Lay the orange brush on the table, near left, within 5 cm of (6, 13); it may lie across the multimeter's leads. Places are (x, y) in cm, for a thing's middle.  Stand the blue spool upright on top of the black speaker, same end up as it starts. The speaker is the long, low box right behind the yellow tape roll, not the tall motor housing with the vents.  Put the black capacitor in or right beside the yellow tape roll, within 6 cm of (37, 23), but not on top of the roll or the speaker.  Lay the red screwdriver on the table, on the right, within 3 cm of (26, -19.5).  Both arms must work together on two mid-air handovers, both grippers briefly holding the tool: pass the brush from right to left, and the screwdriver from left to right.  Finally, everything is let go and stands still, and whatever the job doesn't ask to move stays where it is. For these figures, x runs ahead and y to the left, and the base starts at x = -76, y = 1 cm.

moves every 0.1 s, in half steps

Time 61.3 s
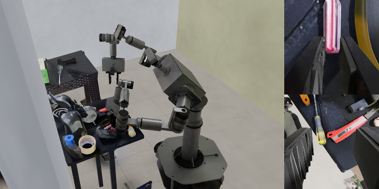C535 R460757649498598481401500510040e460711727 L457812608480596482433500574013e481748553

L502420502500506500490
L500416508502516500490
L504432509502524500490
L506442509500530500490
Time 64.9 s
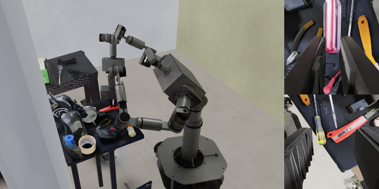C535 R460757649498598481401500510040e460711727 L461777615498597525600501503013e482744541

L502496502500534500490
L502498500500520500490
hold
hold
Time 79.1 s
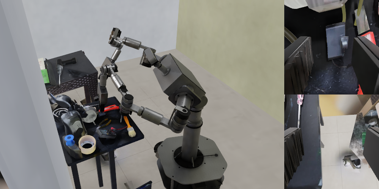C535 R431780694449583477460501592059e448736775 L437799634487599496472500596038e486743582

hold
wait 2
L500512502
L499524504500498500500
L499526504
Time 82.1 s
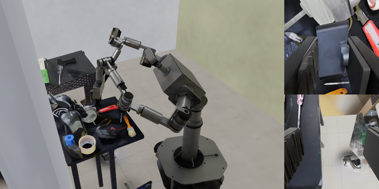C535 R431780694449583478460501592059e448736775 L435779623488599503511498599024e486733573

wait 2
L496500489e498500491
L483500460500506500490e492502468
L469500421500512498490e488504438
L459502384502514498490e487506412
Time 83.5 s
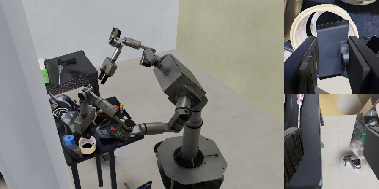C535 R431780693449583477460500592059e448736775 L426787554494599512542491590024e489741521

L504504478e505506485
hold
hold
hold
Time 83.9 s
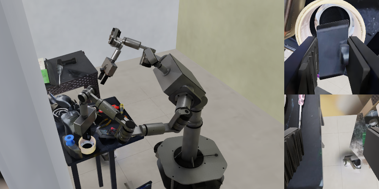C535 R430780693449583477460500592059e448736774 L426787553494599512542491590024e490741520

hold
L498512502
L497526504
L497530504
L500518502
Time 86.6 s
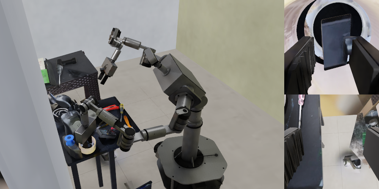C535 R430780693449583477460500592059e448736774 L425804554495599512542491590033e490750517

L504424493
L505424493
L512418490500500502512
L519414487500500502512
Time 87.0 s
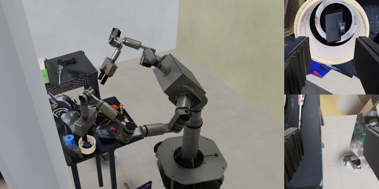C535 R430780693449583477460500592059e448736774 L427789552494599511542492590042e490742518

L523410486502500500518
L527406487502500500515
L516444493
L502484500
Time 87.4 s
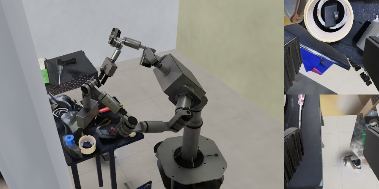C535 R430780693449583477460500592059e448736774 L432772550494599513542491590060e492734519

hold
hold
hold
hold
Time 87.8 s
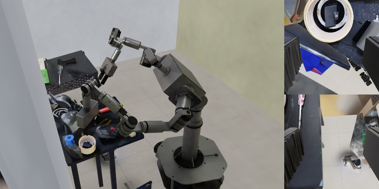C535 R430780693449583477460500592059e448736774 L432772550494599513542491590060e492734519

hold
hold
hold
hold
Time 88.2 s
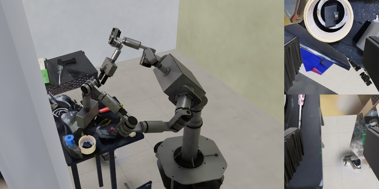C535 R430780693449583477460500592059e448736774 L432772550494599513542491590060e492734519

hold
hold
hold
hold
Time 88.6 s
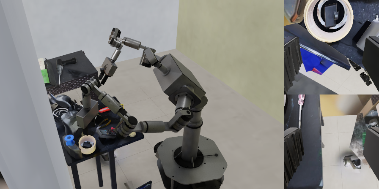C535 R430780693449583477460500592059e448736774 L432772550494599512542491590060e492734519

done
